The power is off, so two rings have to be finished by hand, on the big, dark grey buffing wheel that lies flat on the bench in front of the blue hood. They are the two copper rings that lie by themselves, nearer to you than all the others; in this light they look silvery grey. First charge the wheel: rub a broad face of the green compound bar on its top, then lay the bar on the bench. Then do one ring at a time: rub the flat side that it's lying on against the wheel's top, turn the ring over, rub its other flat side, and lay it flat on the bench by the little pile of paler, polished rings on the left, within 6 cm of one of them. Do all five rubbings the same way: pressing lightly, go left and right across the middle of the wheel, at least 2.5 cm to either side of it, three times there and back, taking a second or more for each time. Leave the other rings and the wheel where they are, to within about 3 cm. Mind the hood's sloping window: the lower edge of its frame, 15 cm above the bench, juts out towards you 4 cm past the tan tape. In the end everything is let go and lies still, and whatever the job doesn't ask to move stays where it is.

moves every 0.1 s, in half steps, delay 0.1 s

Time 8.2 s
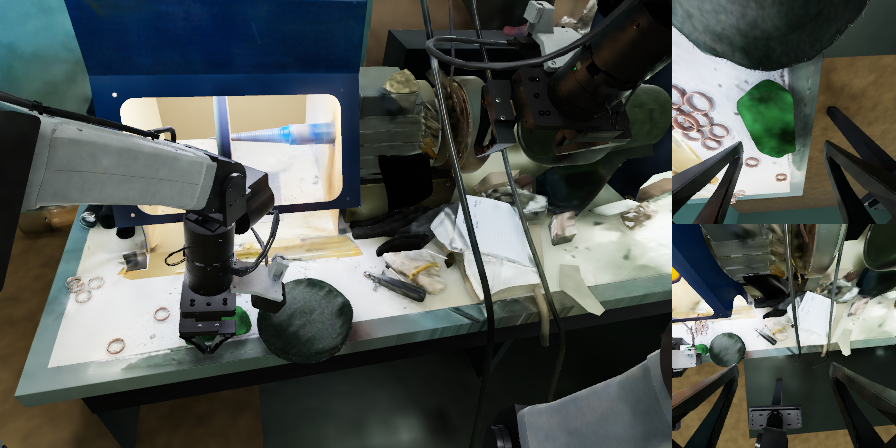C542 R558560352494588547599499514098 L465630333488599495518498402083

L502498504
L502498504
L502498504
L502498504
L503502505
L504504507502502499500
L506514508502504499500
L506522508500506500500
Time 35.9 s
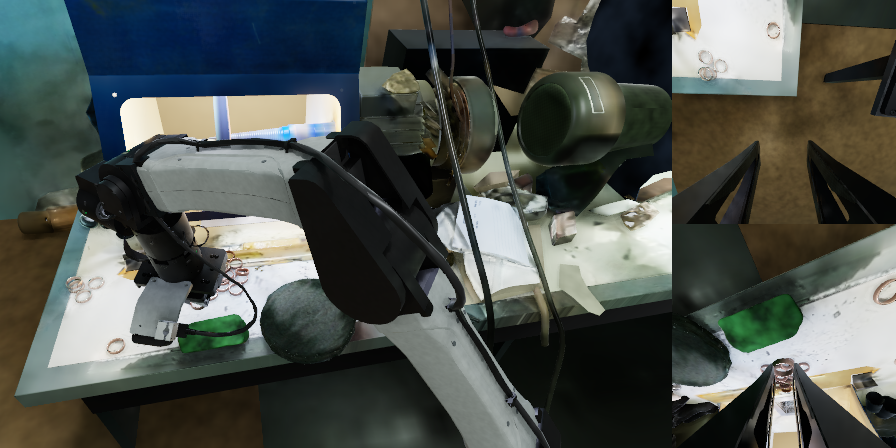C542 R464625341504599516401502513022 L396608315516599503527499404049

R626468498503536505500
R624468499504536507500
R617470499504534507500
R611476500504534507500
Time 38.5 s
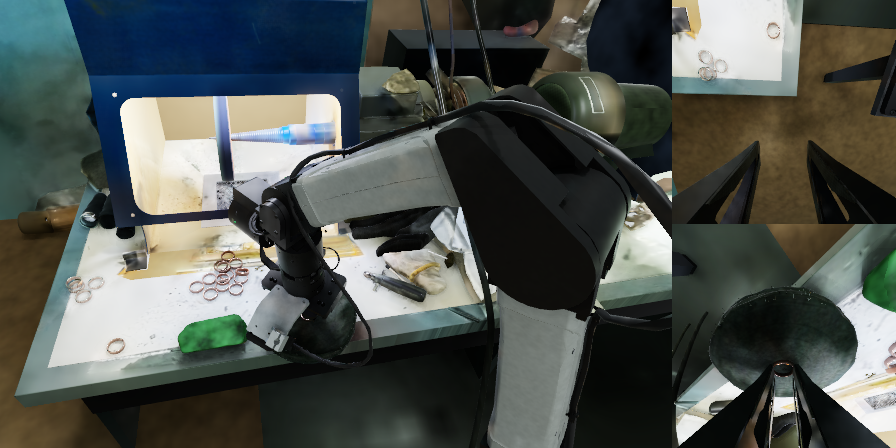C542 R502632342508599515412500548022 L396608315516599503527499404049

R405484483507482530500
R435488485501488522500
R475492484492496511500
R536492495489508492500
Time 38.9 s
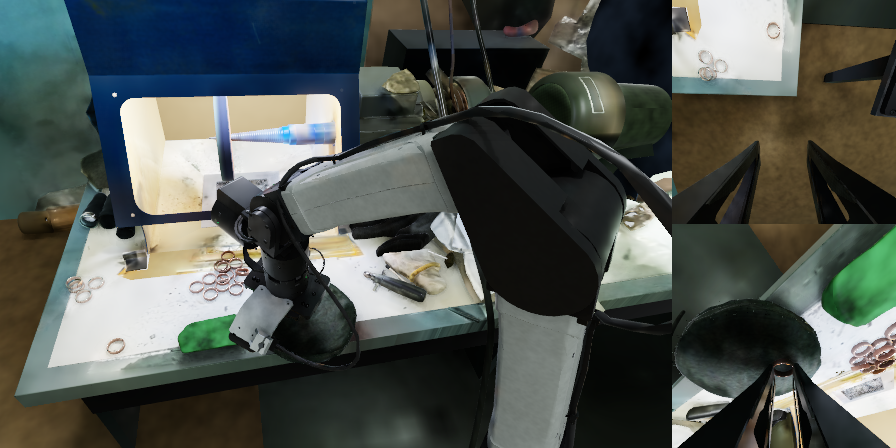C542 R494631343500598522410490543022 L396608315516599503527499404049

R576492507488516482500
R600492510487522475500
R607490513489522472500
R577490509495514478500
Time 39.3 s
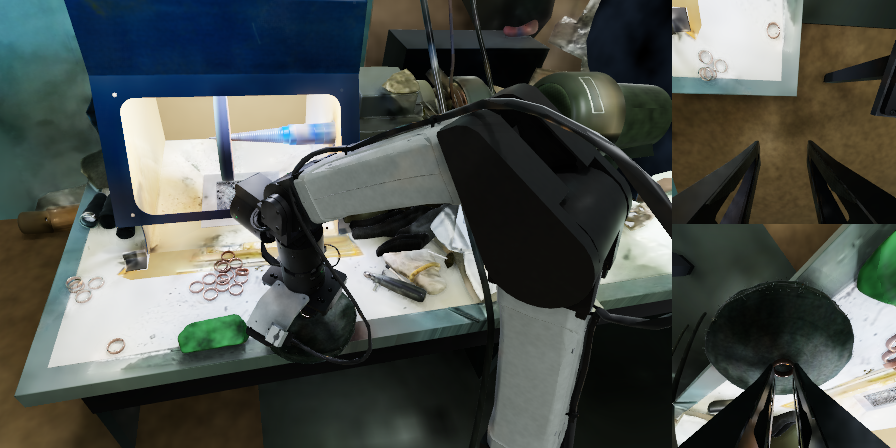C542 R504631343509599514414501550022 L396608315516599503527499404049

R547490507500506487500
R489492501507496501500
R447494494509486513500
R410494485511480524500
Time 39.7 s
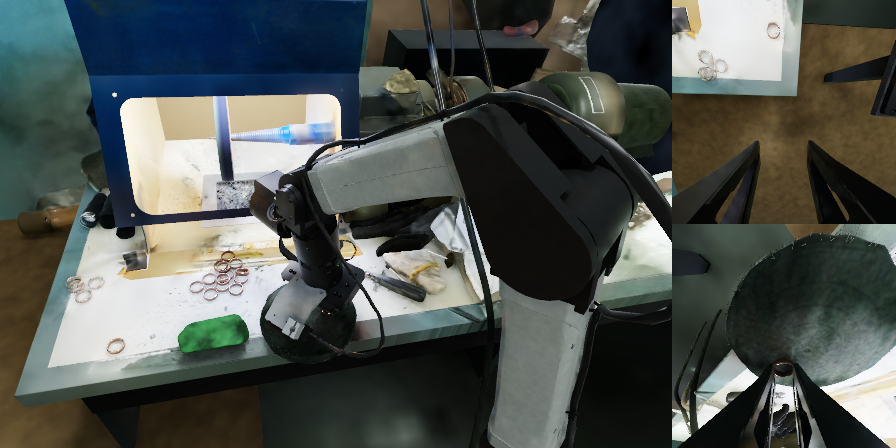C542 R509631345514598512416505554022 L396608315516599503527499404049

R383492472510472531500
R398492462503474528500
R417490463502480524500
R469492476497490511500
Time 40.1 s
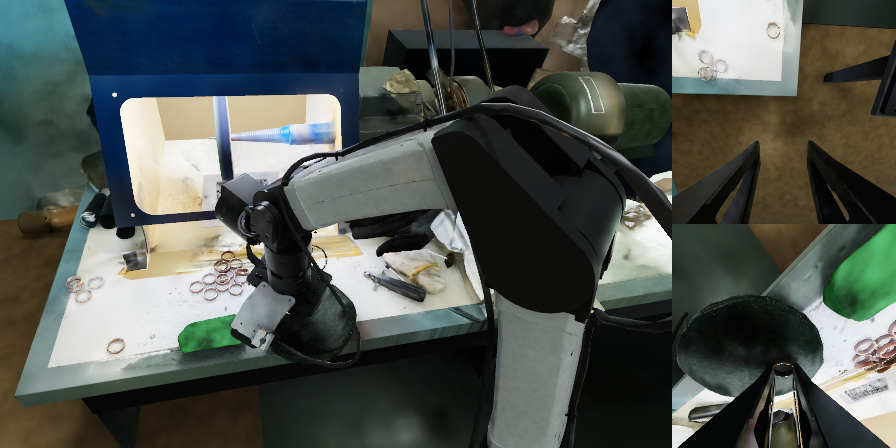C542 R494631343499598521411490544022 L396608315516599503527499404049

R510494488495500498500
R562496501492510484500
R596496510490518473500
R615492516490522469500
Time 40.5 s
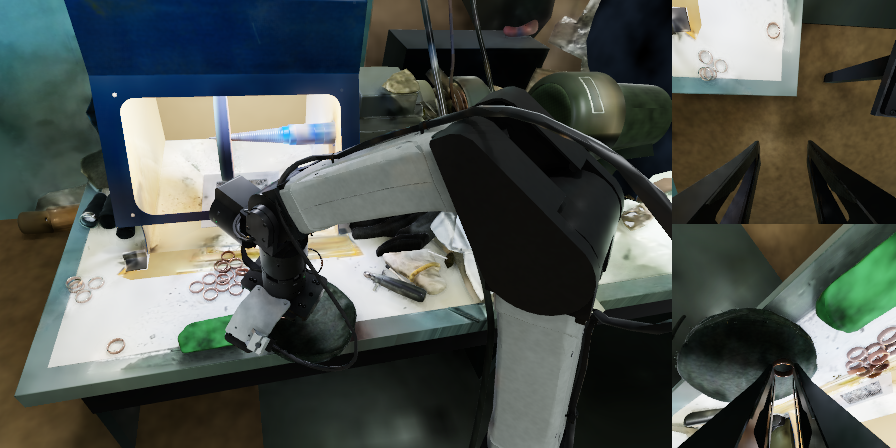C542 R495631342499598518411491544022 L396608315516599503527499404049

R621490514491522466500
R588490512497514474500
R555490509502508483500
R496492500508494498500
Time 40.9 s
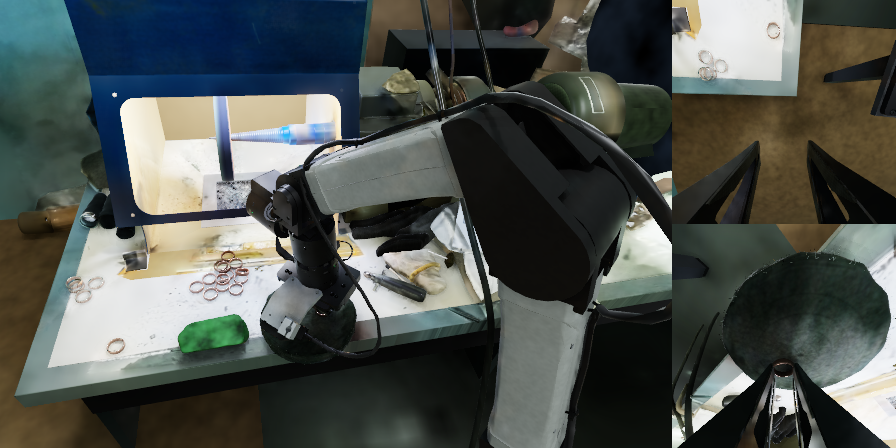C542 R509631344513599511416505554022 L396608315516599503527499404049

R450496491508486511500
R414494480510478522500
R387494467509472529500
R401492463505474527500
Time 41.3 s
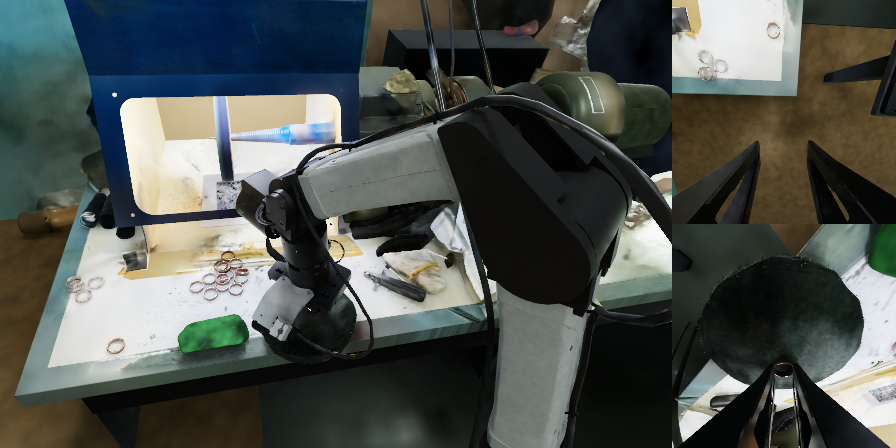C542 R501631345507598518413497550022 L396608315516599503527499404049

R420492461501480522500
R473494476498492508500 L506500503503502501500
R514496488494500497500 L514500504507502501500
R564498500492510484500 L532498510521504500500
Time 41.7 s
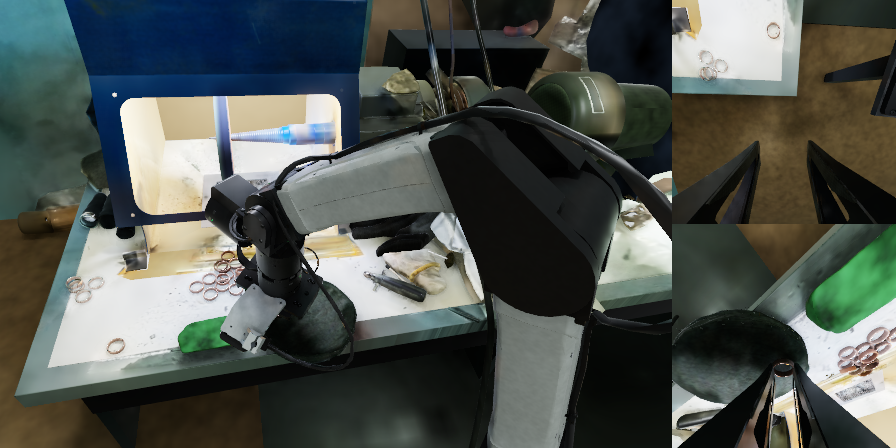C542 R491631342496598521410487542022 L396608315516599504527499404049

R598496509490518473500 L553504515530508497500
R612492515491522471500 L585506523544514493500
R618490514492522468500 L607506531555520489500
R590490511497516474500 L627504534566528483500
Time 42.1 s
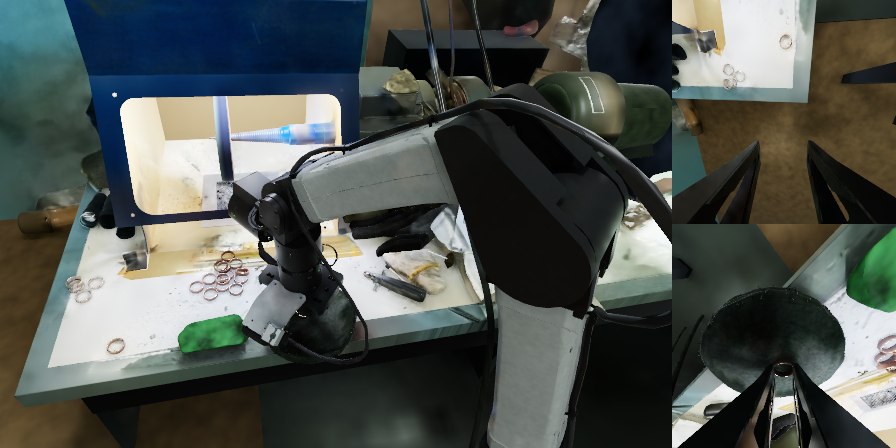C542 R502631343506599513413499550022 L401606317511597523523520405049

R560490506501508481500 L638502537570534478500
R502492499507496496500 L644502536569542472500
R455494492510486510500 L645502534566548467500
R415494482510480522500 L643502530563554462500
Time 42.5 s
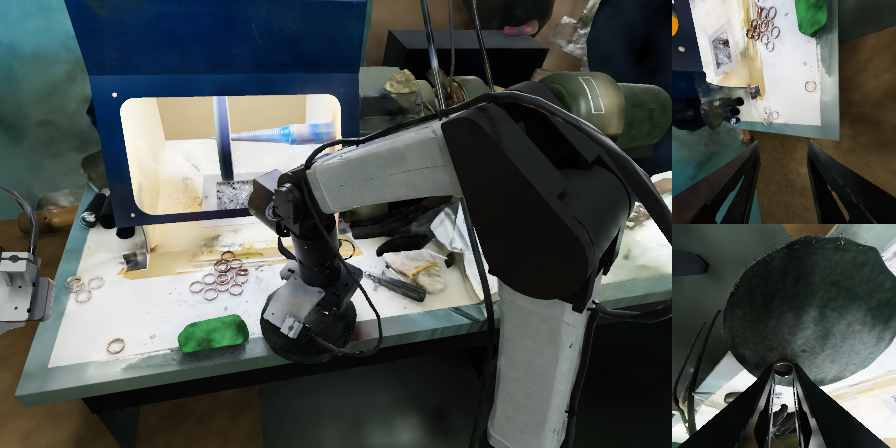C542 R509631345514598512416505554022 L418605325519580557508557418049

R385492471510472531500 L645502525560560459500
R397492460504474529500 L645502517555564459500
R420490461501478522500 L644500511551566459500
R456486469495488516500 L641502504542568459500
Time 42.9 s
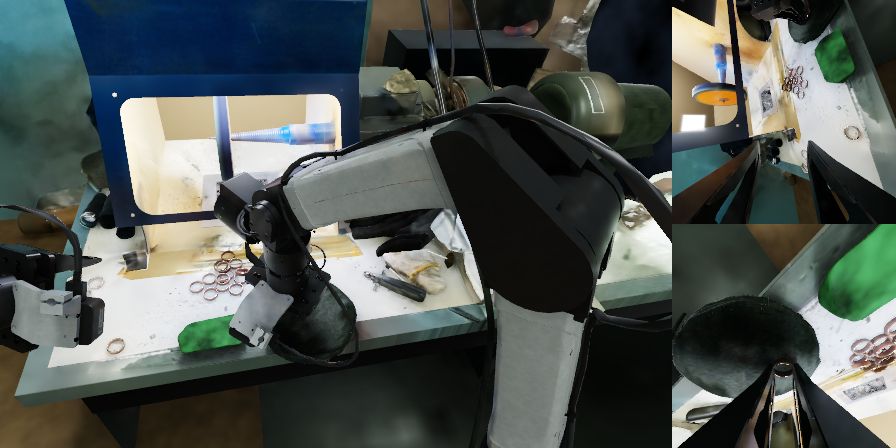C542 R493631344498598521411489544022 L437603333545550574494585447049

R475478475493494513500 L637508497531568461500
R487458480482506526500 L631516491523568463500
R491438482472514537500 L625520488515568465500
R492414484453528561500 L617526485506564469500
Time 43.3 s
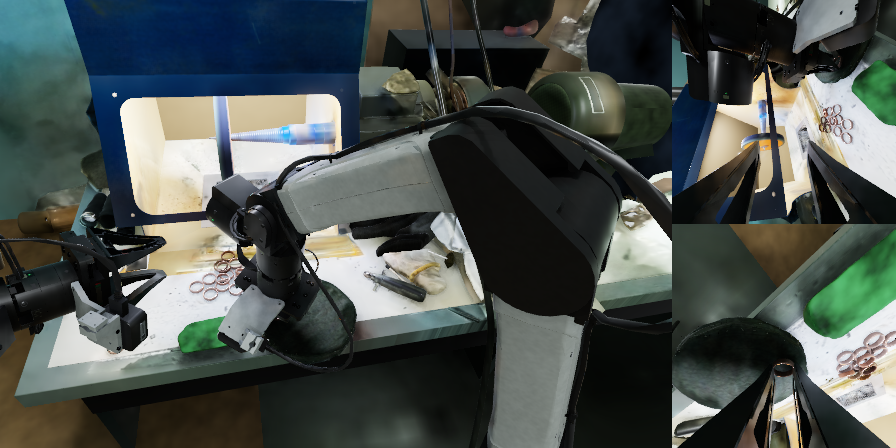C542 R490631341492599515411486544022 L456598339574519565490598483049

R493396488440538582500 L610528484500560475500
R492388486425548601500 L599526486494550480500
R493390474413550613500 L588518494494544485500
R486392465407550618500 L573510502494532489500
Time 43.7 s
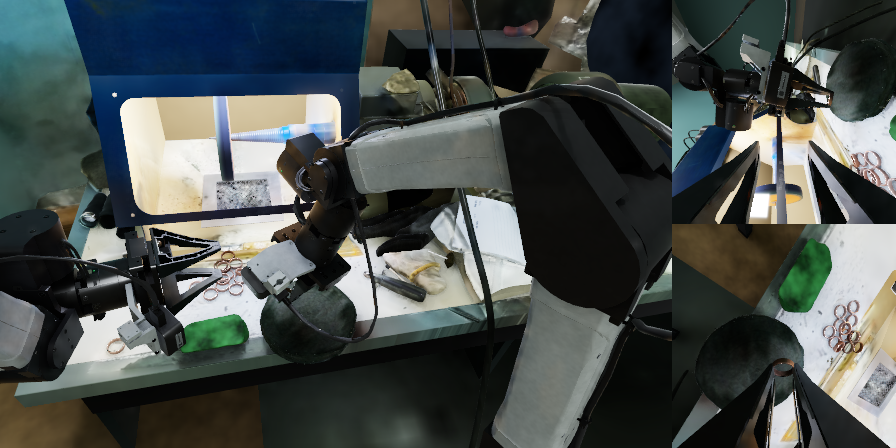C542 R494622344459591494434475571022 L473600340591504541496600498049

R476382468407550623500 L563512503494524492500
R465376464415544613500 L551512502493516495500
R464374463419536602500 L540512503491512496500
R469390455429520574500 L529512503492506498500
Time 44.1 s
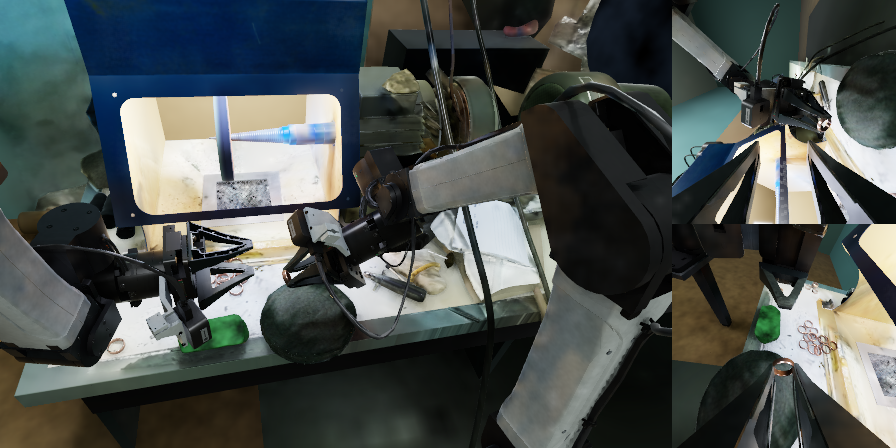C542 R492614345413549489474475593022 L483599341596500529500600501049

R483418448426508549500 L522512502493504499500
R493444456443500524500 L516512500495502498500
R498462462456496510500 L512514501495500498500
R499466473476494506500 L509516500493500499500
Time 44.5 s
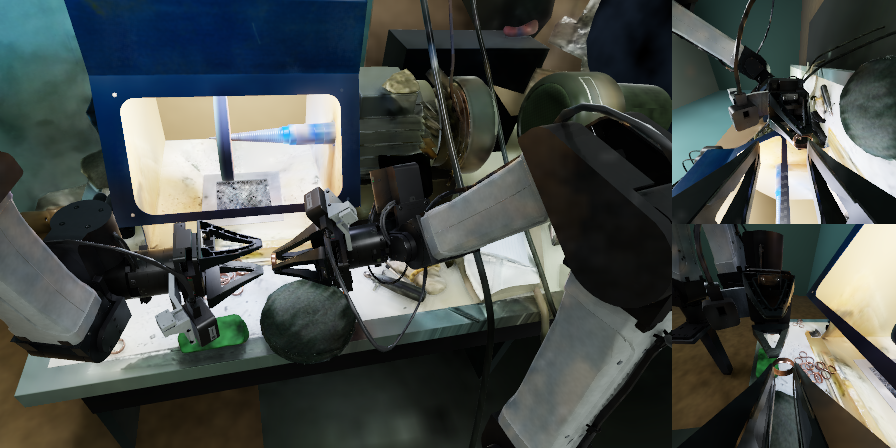C542 R488605343403522489488495599022 L485599341596499527500600501049

R499468478492494506500 L507516501491500500500
R499468480499494507500 L509514500493500499500
R499470480502494508500 L509514500493500499500
R500474487504496507500 L506512499
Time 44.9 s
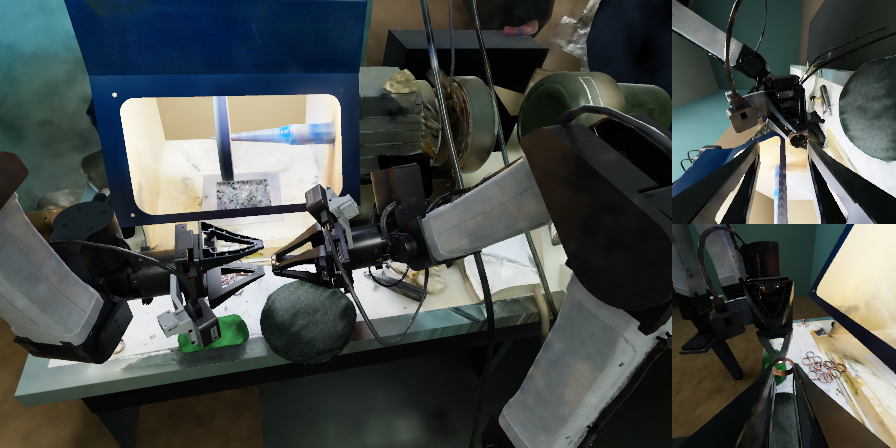C542 R488604341403520487488503599022 L486600341596500527500600500049

R499484489 L503506501
R499494494
R498498496
hold
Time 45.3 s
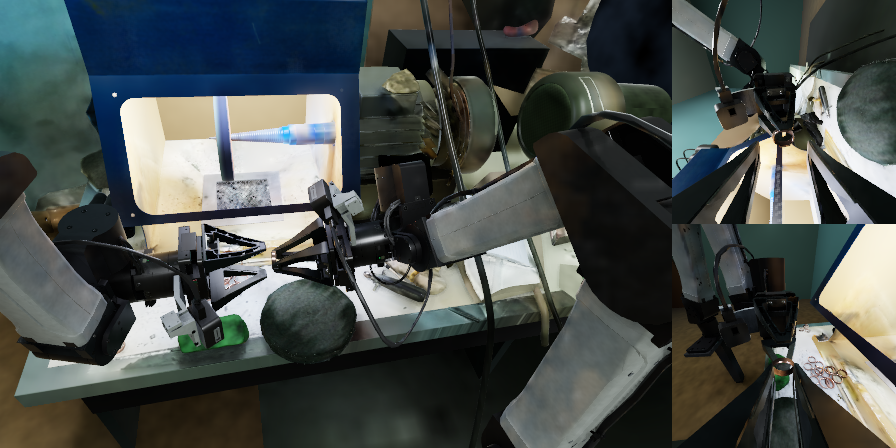C542 R488601340402517486487502599022 L486601341596500527501600497049

hold
hold
L502500499
L506500499
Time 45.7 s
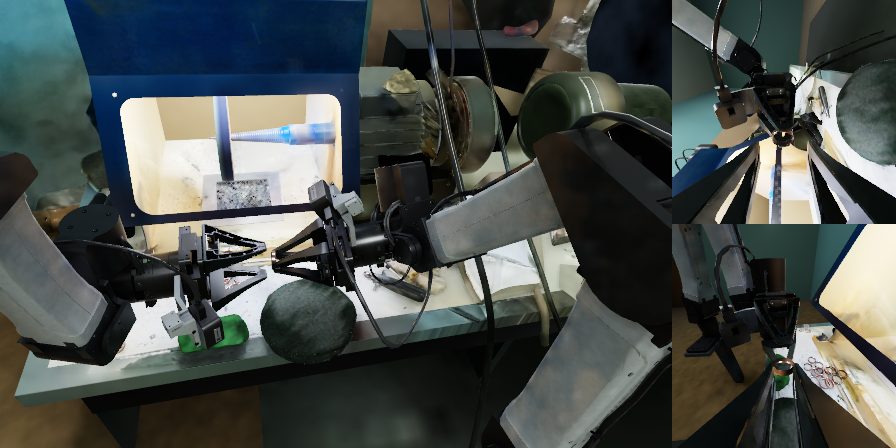C542 R488601340402517486486502599022 L486601341596500527501600497049

L513498502
L515498503
L514498506
L511498508
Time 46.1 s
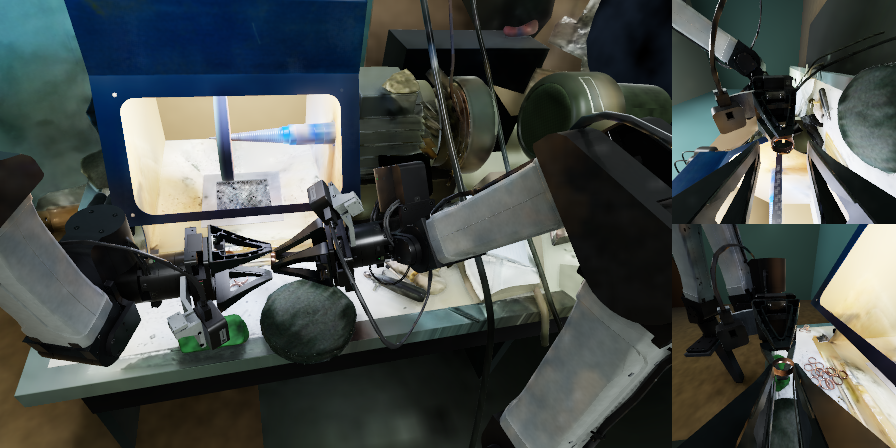C542 R488601340402517486486501599022 L488601341596500526501600497049

L506498506
L501500506
L500500504
hold
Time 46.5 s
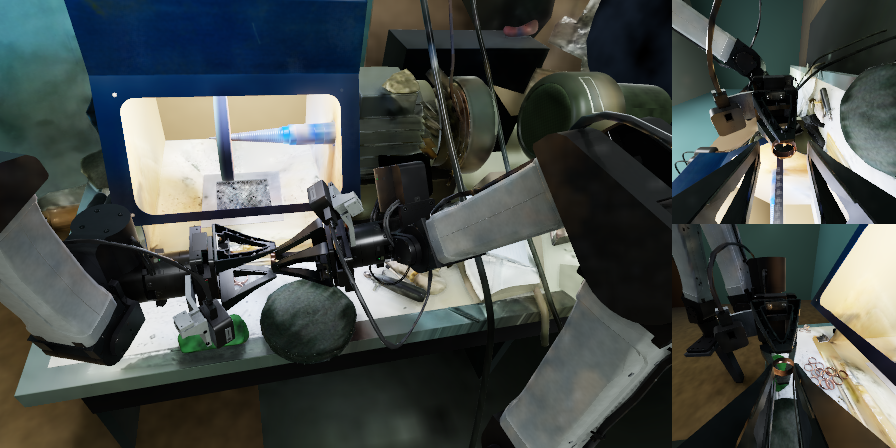C542 R488601340402517486486501599022 L489600341596500527501600498049

hold
hold
hold
hold
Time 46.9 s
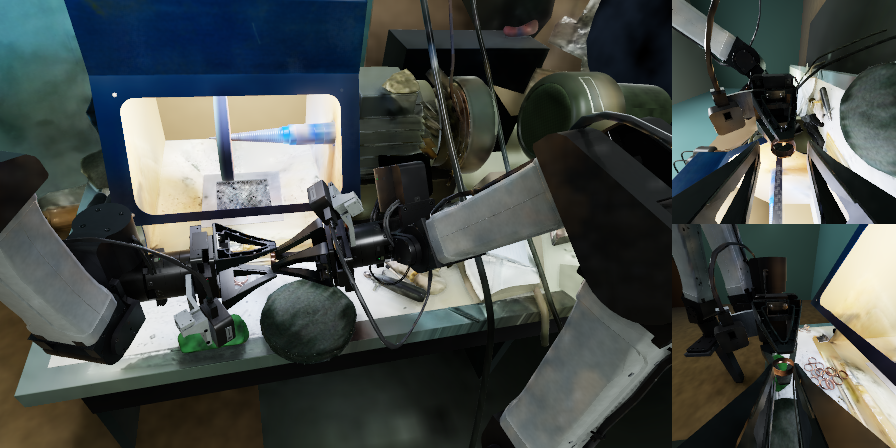C542 R488601340402517486486501599022 L489600342596500527501600497049

hold
L500500500
L497500499
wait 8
L497500499500500500495
L497500499500500500495
L499500498500500500494
L499500498500502500494
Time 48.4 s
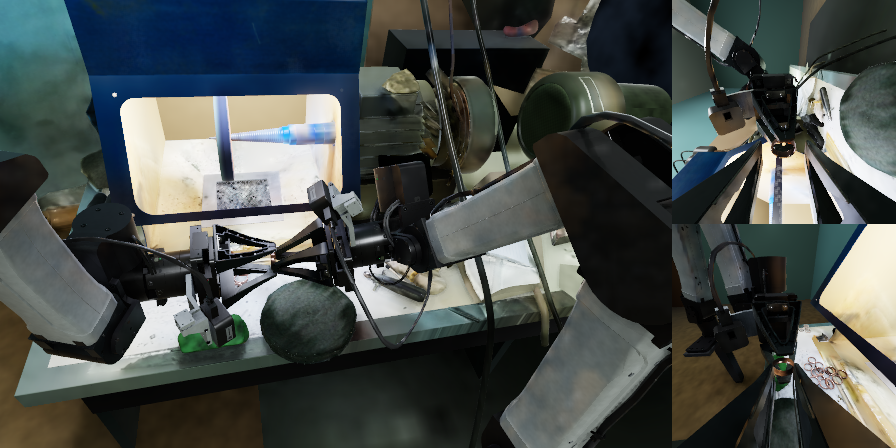C542 R488601340402517486486501599022 L489600342596500527501600497044

L499500498500502500494
L499500498500502500494
L499500498500500500494
L500500500500500500494
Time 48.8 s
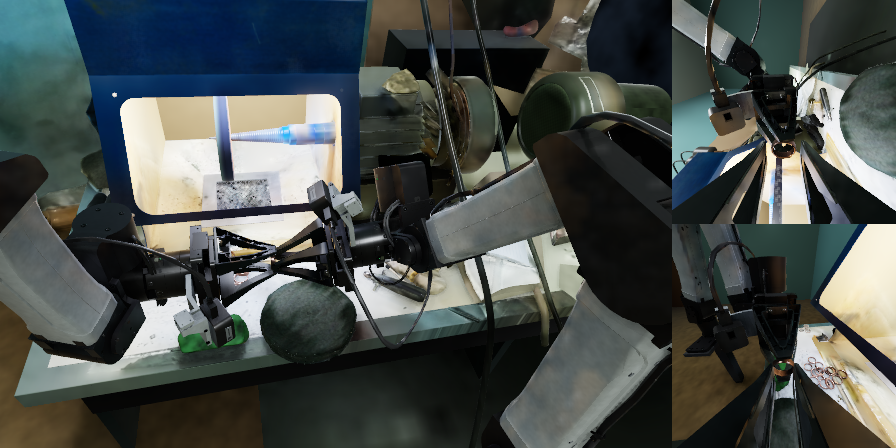C542 R488601340402517486486501599022 L490600342596500527501600497035

L500500500500500500494
L500500500500500500494
L500500500500500500494
L500500500500500500494
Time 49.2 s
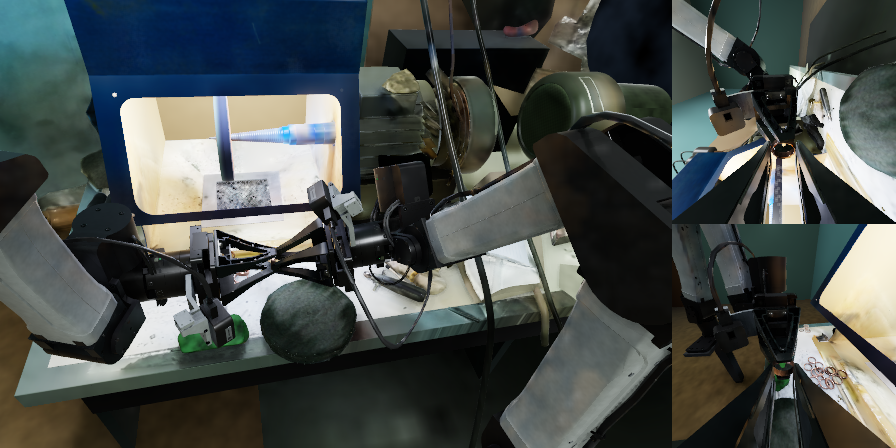C542 R488601340402517486486501599022 L490600342596500527501600497026

L500500500500500500494
L500500500500500500494
L500500500500500500495
L500500500500500500495
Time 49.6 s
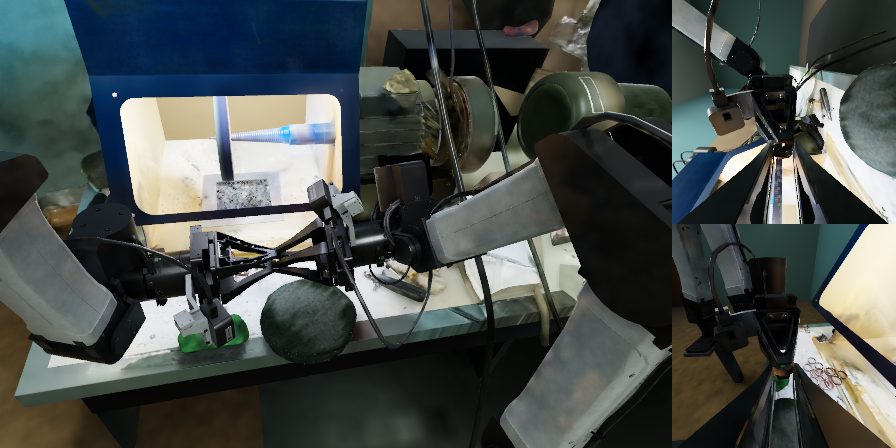C542 R488601340402517486486501599022 L490600342596500527501600497022

R500502500499500498522 L500500500500500500507
R500502500499500498522
R500502500500500500513
hold
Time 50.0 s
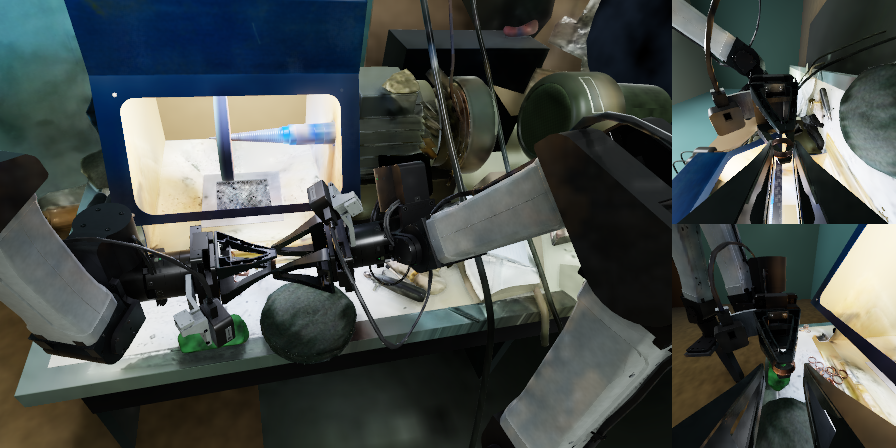C542 R488601340403518486486502599043 L490600342596500527501600497022

hold
hold
R508500502
R514500504
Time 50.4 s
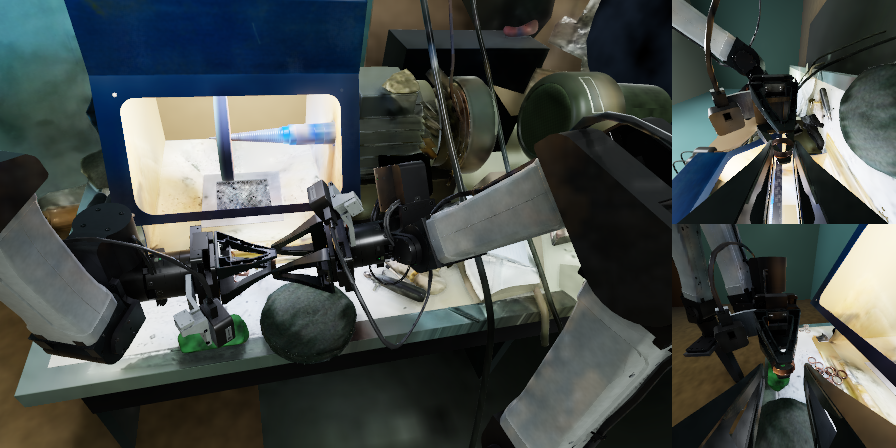C542 R488601340403518486486501599043 L490600342596500527501600497022

R536498503501498497500 L500502500496498505500
R553492506504498495500 L503504501490494507500
R576470514525494487500 L505500502483486516500
R586452517545490478500 L509496504478480523500
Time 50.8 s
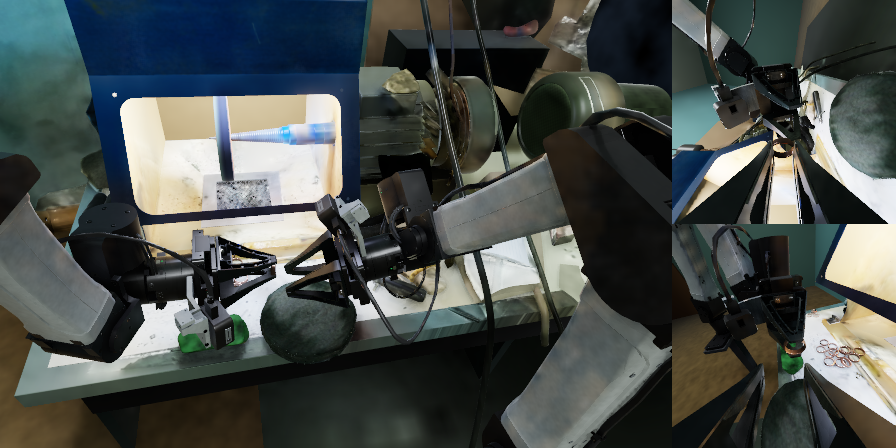C542 R495606336405525482488522597043 L489604341596506527498599485022

R597450516570480465500 L514496506471474531500
R604466512578474447500 L518496513471470538500
R615478502572472432500 L519496522473470546500
R623488497562474421500 L517498527474470553500
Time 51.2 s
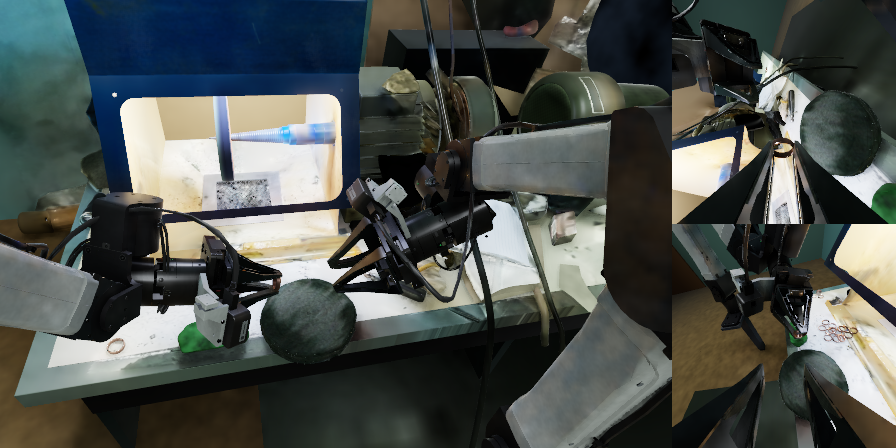C542 R510599333415548480484513598043 L491609338589533530483587454022

R630492494549478415500 L515504528478474564500
R636494491540482410500 L515506528481480571500
R640492491534486407500 L513508529487486577500
R644488489533488405500 L514518531486490580500
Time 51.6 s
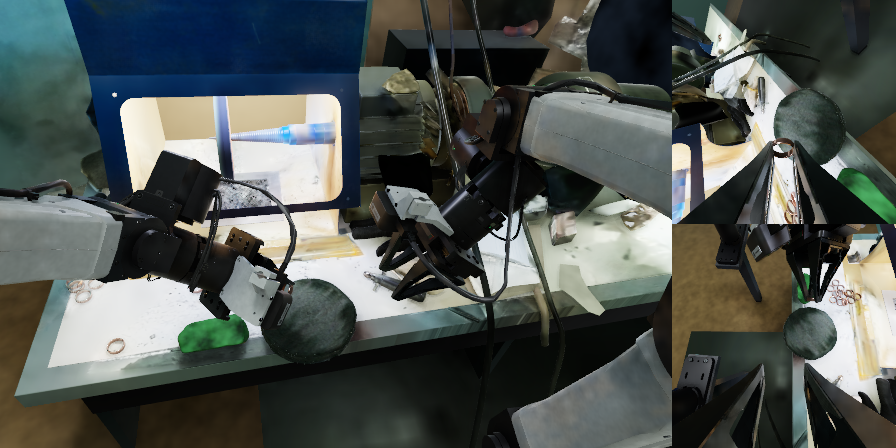C542 R528596329444581486475499597043 L494612338569568524462563432022

R638484490530492411500 L511530526486494584500
R629482490525492416500 L511530526489498585500
R600482496518496436500 L512528527495504584500
R575484501515496451500 L514530526498510581500
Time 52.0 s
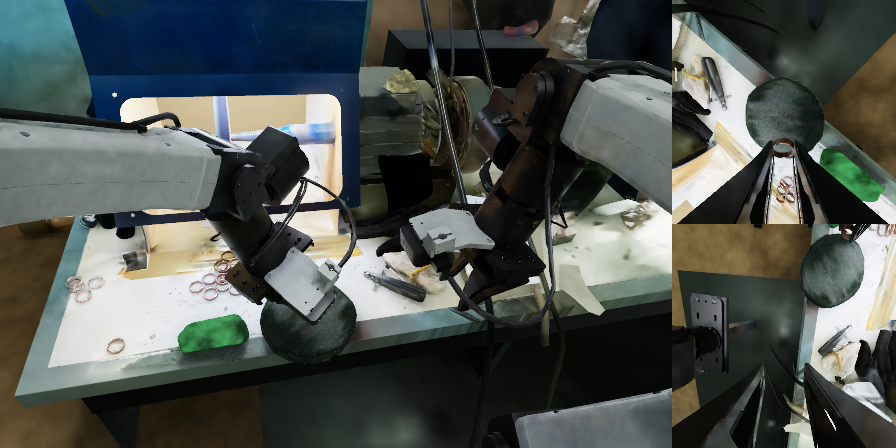C542 R547595325483598496469498595043 L497617337530595509439527425022

R546486505509498470500 L513538529502510567500
R527486504507498483500 L514546531505510552500
R515488503504500491500 L511552528506506533500
R509488504503500494500 L509554525508504519500
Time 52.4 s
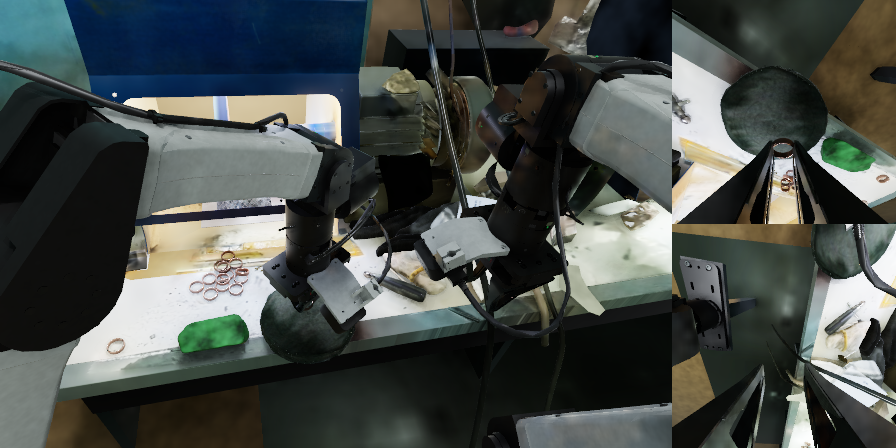C542 R553594325498600500468500595043 L500624341498600504430502429022

R506488503 L507544517506502511500
R504488503 L507536510506502506500
R502490504 L505526502
R500492504 L505520497
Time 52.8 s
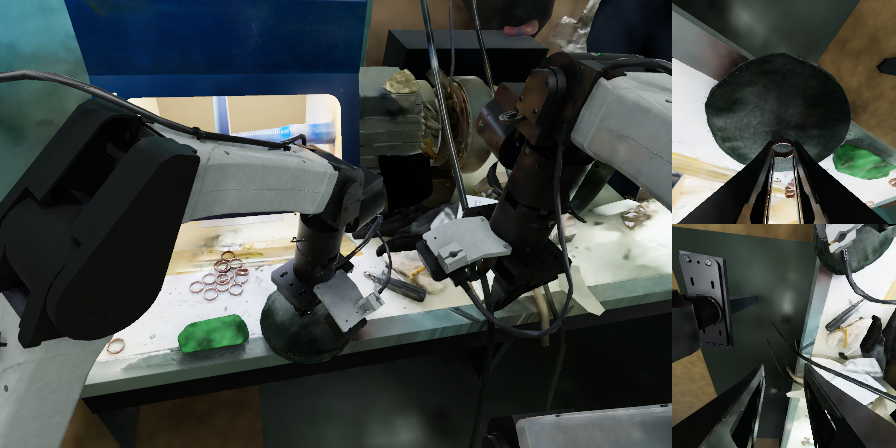C542 R554594325500600500468500595043 L500631344493600507429500429022

R501496502 L500518491498502505500
L499518489498502505500
L502516490498502505500
L499516489498502505500
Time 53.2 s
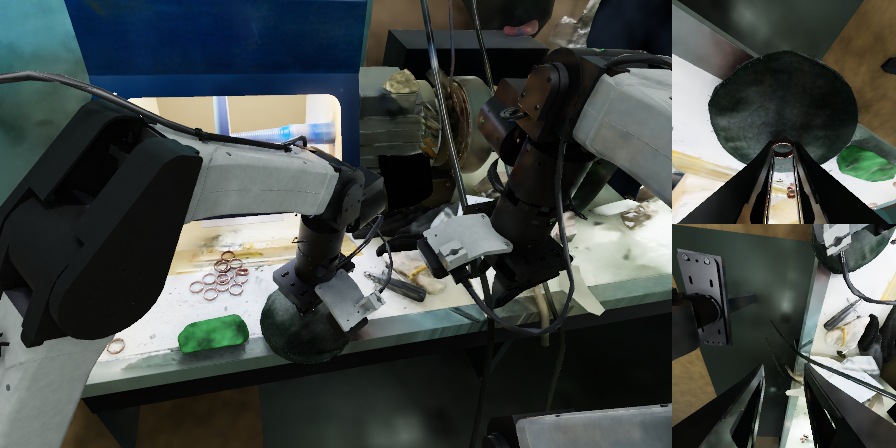C542 R554593325500600501468499595043 L500631344493600508430501429022

L499516489498502505500
L499512489498502505500
L498510492
L498506496
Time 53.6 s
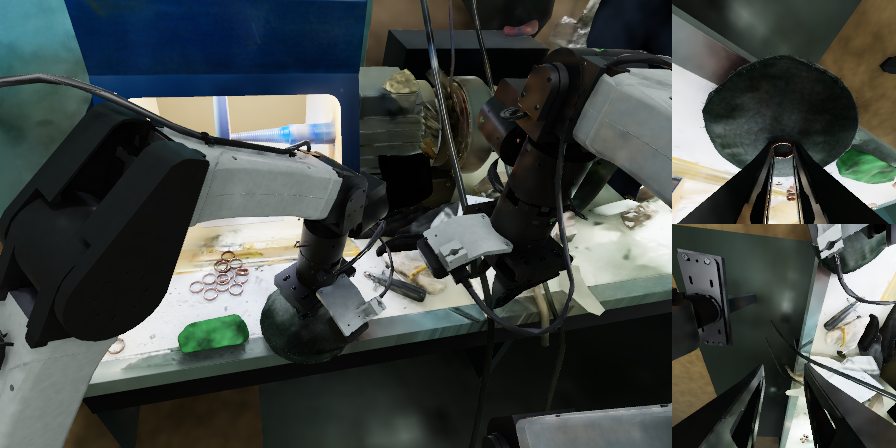C542 R554593325500600501468499595043 L501632343492599507429499430022

L498504496
L498504496
L498504496
L498504496
L498504496
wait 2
L470496495491494505500
L442490490484488508500
L433490488481486510500
L424490489479484511500
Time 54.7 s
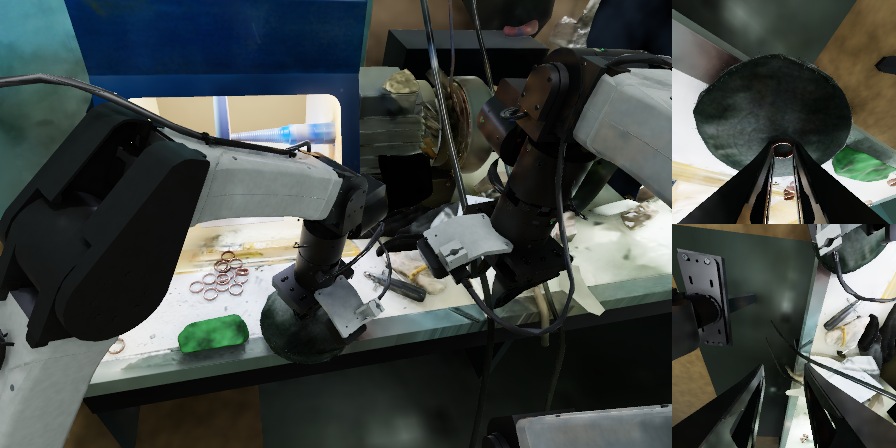C542 R554593325500600501468499595043 L498632342489599504430494429022

L471492504494492501500
L514494513506502494500
L565494520519512485500
L600492526531520477500
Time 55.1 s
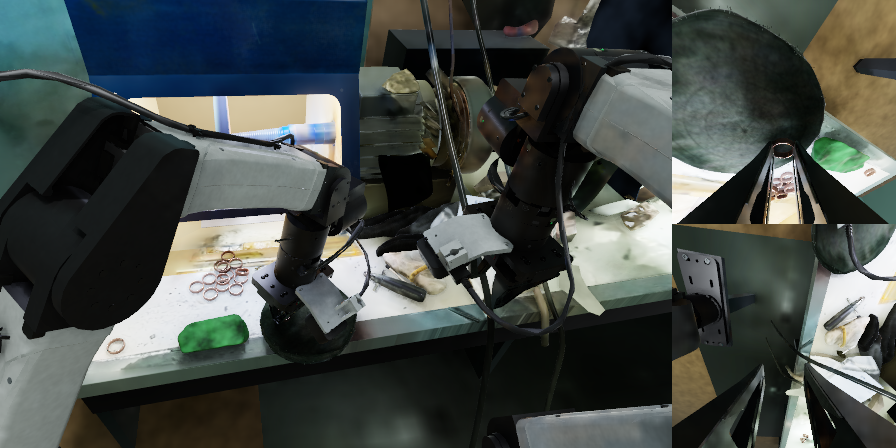C542 R554593325500600501468499595043 L492632341484599498433488426022

L625490522533522473500
L634486510530524468500
L592488498515516476500
L551490493505510484500
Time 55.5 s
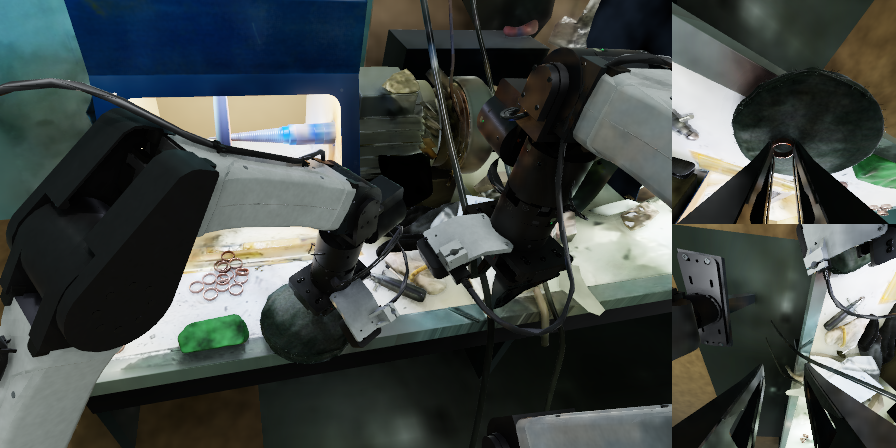C542 R554593325500600501468499595043 L508632345495598518425509434022

L486494494490496498500
L446498493480490506500
L410496489470482512500
L381496485464474517500
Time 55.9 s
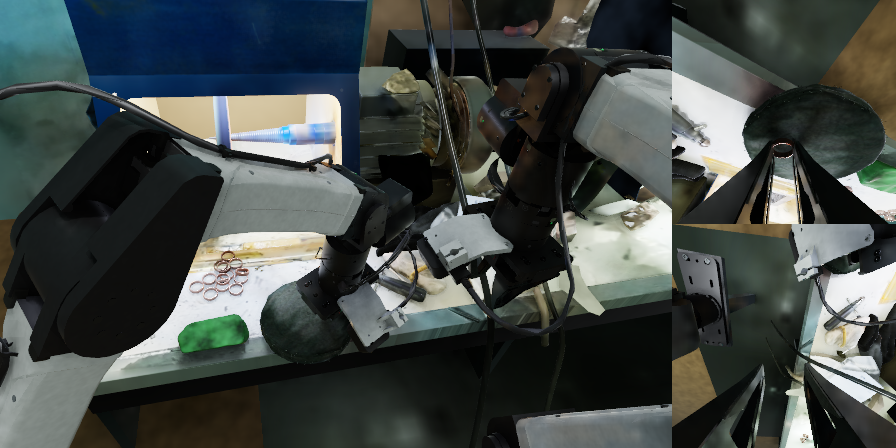C542 R554593325500600501468499595043 L508632343495599515425506434022

L392492492470476516500
L414490496480480513500
L466492509495492503500
L516494517508502494500
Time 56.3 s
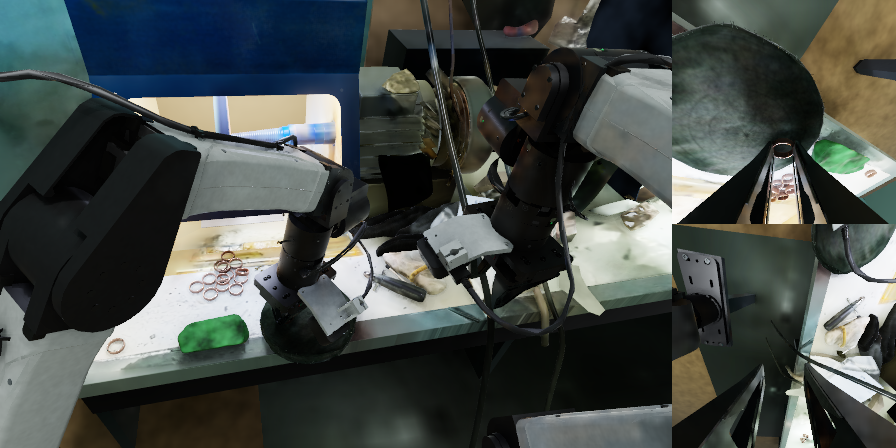C542 R554593325500600501468499595043 L492632340485599497433487427022

L564494522522512486500
L599492529532518479500
L624490524535522472500
L634486512530524468500
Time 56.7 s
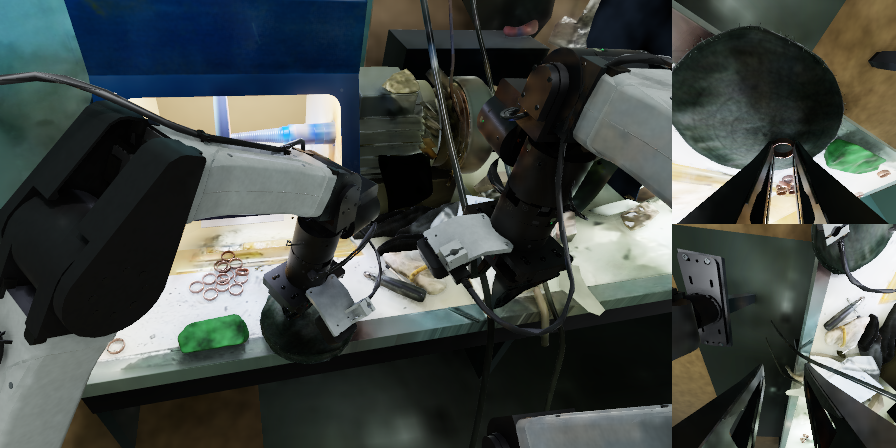C542 R554593325500600501468499595043 L498632344488599509429497429022

L589488497515516478500
L549490494504510486500
L482496496490496498500
L442498497480488506500
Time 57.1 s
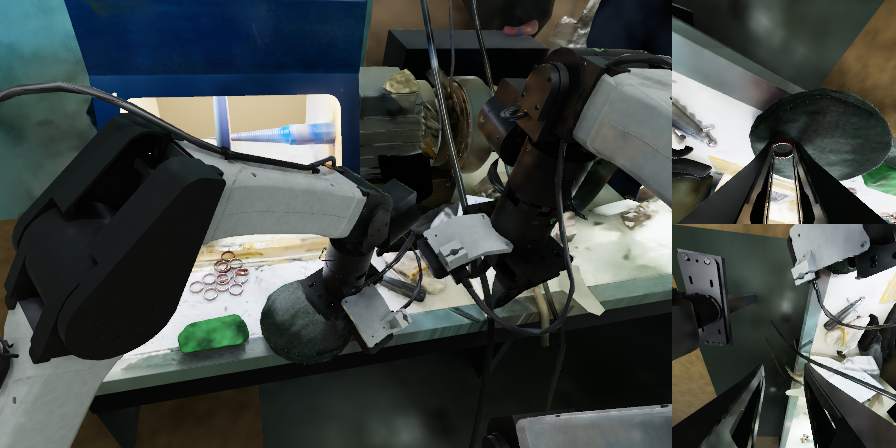C542 R554593325500600501468499595043 L511632344498598519424511436022

L407498491471480513500
L375496487465474519500
L391492495473476517500
L412492497478480514500
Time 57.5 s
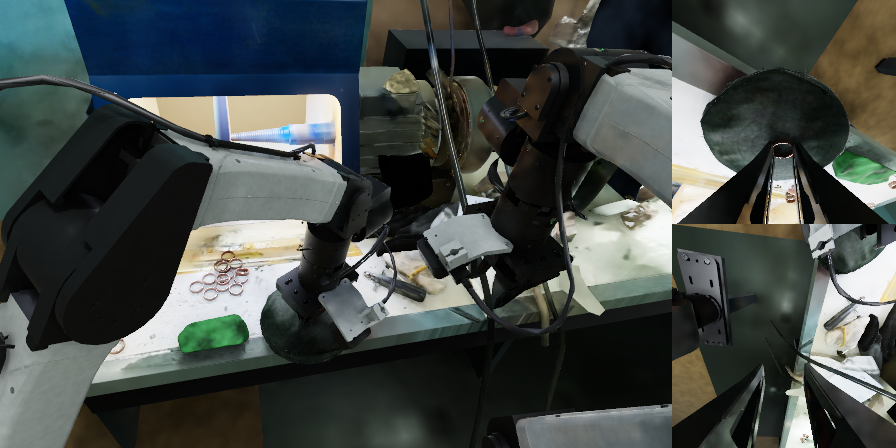C542 R554593325500600501468499595043 L499632341490599503429495429022

L465494507496492505500
L516494517508502494500
L562494523522512486500
L599492529532520479500
